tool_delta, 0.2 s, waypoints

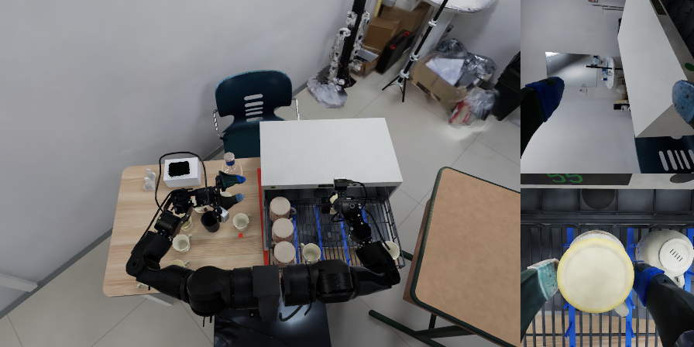R 259 1064 476, -1 86 50, 100 0 3, 56. L -75 877 445, 94 15 31, -11 99 -13, 91. Camera 1263, -2 87 49, 100 2 0

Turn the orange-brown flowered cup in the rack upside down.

R493500510502500496459 L500500500500500500501
